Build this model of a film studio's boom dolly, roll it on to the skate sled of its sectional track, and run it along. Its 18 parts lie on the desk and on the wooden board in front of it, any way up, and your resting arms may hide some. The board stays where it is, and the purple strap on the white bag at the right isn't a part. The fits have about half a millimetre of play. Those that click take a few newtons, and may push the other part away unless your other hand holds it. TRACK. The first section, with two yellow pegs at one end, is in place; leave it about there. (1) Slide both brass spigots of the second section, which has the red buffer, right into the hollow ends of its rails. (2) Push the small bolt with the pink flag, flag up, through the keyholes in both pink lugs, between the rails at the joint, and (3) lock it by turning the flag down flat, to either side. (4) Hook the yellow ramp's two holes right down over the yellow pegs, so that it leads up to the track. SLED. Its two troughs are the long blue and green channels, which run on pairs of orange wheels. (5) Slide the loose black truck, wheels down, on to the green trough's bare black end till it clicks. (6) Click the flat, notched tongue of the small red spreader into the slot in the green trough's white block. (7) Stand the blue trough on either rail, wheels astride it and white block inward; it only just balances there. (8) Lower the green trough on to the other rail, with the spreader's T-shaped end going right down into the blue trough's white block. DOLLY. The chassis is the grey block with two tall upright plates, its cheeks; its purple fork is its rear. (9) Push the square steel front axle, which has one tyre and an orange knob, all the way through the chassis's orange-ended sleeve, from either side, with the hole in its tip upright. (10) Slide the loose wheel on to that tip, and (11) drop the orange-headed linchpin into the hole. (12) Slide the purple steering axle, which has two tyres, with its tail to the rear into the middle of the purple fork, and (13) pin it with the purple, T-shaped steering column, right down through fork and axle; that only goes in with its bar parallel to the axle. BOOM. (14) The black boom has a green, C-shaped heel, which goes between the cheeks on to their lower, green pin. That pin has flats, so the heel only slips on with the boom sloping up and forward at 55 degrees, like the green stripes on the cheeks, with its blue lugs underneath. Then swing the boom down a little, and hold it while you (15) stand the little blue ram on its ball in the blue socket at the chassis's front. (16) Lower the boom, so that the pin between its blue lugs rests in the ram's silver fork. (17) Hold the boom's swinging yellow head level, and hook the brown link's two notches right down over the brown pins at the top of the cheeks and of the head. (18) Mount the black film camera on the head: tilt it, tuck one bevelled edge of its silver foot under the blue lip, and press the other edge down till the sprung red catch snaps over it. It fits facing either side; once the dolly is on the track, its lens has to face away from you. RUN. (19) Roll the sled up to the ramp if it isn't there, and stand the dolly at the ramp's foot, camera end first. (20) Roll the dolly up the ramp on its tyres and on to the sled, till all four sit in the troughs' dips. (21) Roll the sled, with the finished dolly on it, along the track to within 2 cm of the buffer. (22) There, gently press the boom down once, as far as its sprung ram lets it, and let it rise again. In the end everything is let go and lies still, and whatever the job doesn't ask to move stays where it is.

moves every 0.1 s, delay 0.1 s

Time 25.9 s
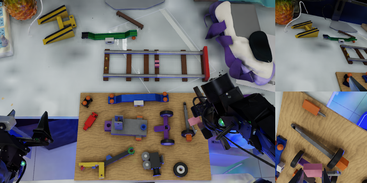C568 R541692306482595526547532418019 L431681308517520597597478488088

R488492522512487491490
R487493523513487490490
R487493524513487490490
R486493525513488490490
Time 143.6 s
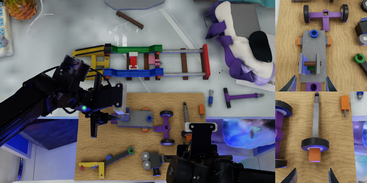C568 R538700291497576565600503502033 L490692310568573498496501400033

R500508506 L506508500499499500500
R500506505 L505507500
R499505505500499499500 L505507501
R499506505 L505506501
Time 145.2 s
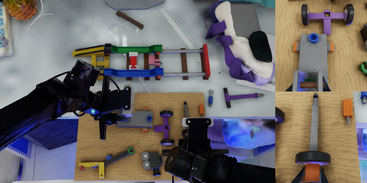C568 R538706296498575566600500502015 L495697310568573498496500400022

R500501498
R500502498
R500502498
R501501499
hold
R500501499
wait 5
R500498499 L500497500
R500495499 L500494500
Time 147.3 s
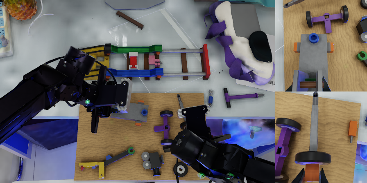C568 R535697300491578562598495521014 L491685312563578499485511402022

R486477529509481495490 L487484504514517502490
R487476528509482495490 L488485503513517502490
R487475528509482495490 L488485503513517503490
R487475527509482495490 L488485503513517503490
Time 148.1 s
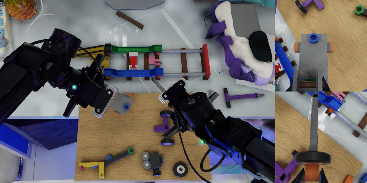C568 R527687314472576559575479563014 L481678317553585501445536425022

R489476523509482494490 L487486503510519503490
R490477521509482493490 L488486502510519503490
R491479519508482493490 L487486501509519503490
R492478519508482493490 L487486501509519503490
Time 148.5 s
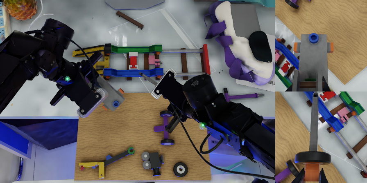C568 R524682320464575555556470577014 L476674320548587501428541444022

R492479518508482493490 L490488500507516502490
R492481517508482493490 L492490499505513502490
R492482516507481494490 L496493497502507500490
R492482515507481494490 L498495496500503499490
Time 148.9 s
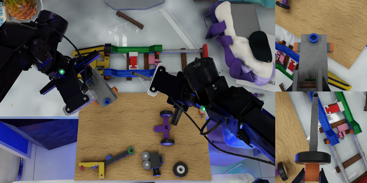C568 R521678324458576549533462587014 L472671321545590501417541462022

R492482514507481494490 L501495495
R492483513507481494490 L501495495
R493484513507481494490 L501495495
R493485512507481495490 L501495495
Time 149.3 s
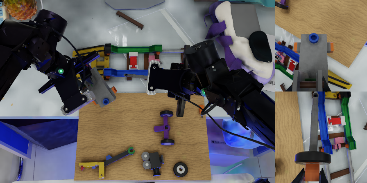C568 R518675328453578541507457590014 L471671321544590500417541463022

R493486511507481495490 L502495496
R493486510507480496490 L502495498
R494487509506480496490 L502496499
R494488508506480496490 L501498499
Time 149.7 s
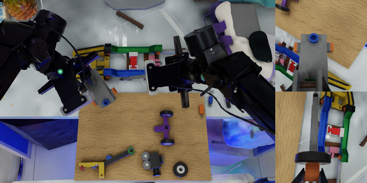C568 R516672330449580532482454587014 L472670320545589499417542463022

R496490506505487498490
R496491506505487499490
R495490507506484498490
R494490507506481498490
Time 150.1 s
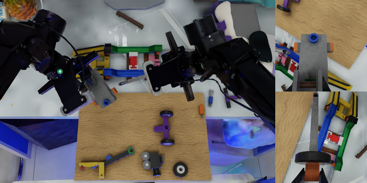C568 R514671331447581523464453581014 L472670320545589499417542463022

R494490506506480499490
R495491505505484500490
R496492504505487500490
R498493503504493500490
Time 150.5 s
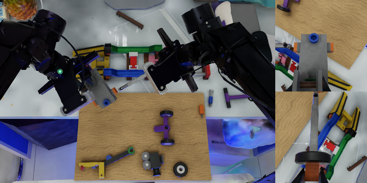C568 R513670332444582514447452569014 L472670320546589499417542463022

R499494503504497501490
R499493504503499501490
R499493504503500501490
R499493504503500501490
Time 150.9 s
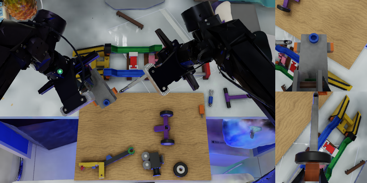C568 R513670332444582512443451566014 L472670320546589499417542463022

R499494504503501502490
R499494504503501502490
R499495503
hold
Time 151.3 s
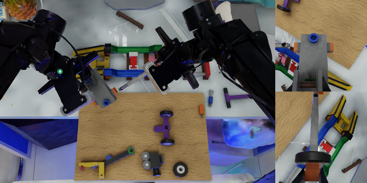C568 R512668333443581514444449565014 L472670320546589499417542463022

hold
hold
R498501500
R496503500500501499490
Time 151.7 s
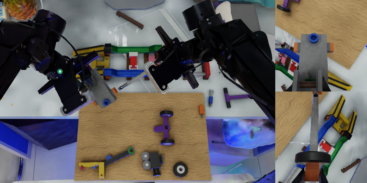C568 R512668333443581514444449565014 L472670320546589499417542463022

R495504499
R496505500
R500505501
R501505502
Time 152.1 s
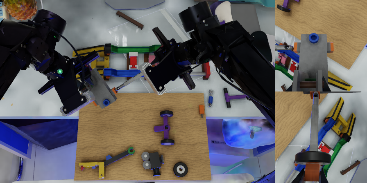C568 R510668332442580514445448566014 L472670320546589499417542463022

R502504501
R502504501
R502504501
R502504501
R501503501
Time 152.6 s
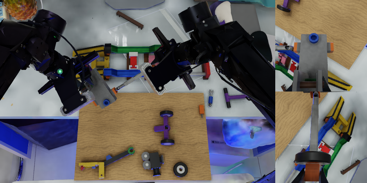C568 R510669333443581515445449566014 L472670320546589499417542463022

R500502500
hold
hold
hold
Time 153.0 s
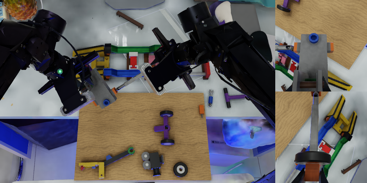C568 R511669333443581515444449566014 L472670320546589499417542463022

hold
R499501500
R499501500500501499490
R497502499
R495502498
R494503498
R493503498
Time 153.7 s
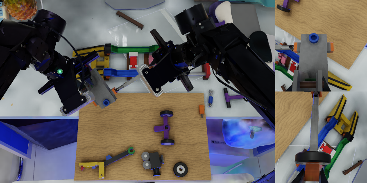C568 R509670332444582515445450566014 L472670320545589499417542463022

R493504498
R494503498
R496502499
R496502499
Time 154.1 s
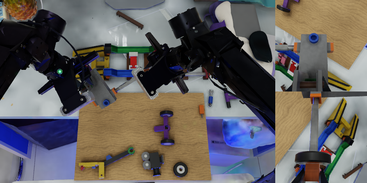C568 R507671331444582515444450566014 L472670320546589499417542463022

R495503498
R496502499
R497502499
R497502499
